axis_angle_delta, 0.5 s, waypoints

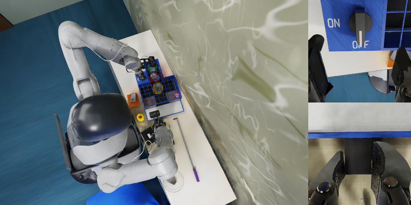R 327 -11 19, 3 52 -86, 100 -7 0, 26. L 324 314 181, 21 -2 -98, -7 -100 0, 61. Camera 227 -186 1360, 9 23 -97, 94 -33 1

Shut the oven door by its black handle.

right position: 0.2 1.0 4.9; rotation: -1.00 0.07 -0.06 7.8; gripper: 2.0
left position: 0.0 0.0 0.0; gripper: 6.0
